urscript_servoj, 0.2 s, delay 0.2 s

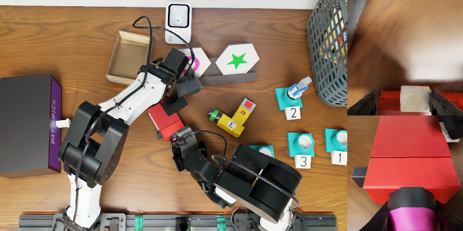R joints 54 113 17 65 21 13, 256 5 15, 76 45 -48, 51 -86 1, 37. L joints -30 119 84 -43 8 29, 364 17 46, 11 -22 -97, -87 -50 1, 46. Camera 26 34 900, 33 -2 -94, 0 -100 2
servoj([0.9458, 1.9726, 0.3036, 1.1301, 0.3630, 0.2252]) # right
rq_move(159) # right
servoj([-0.5217, 2.0737, 1.4634, -0.7498, 0.1409, 0.4980]) # left
rq_move(136) # left

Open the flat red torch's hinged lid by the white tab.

rq_move(255) # right
servoj([-0.5365, 2.0748, 1.4432, -0.7299, 0.1416, 0.4818]) # left
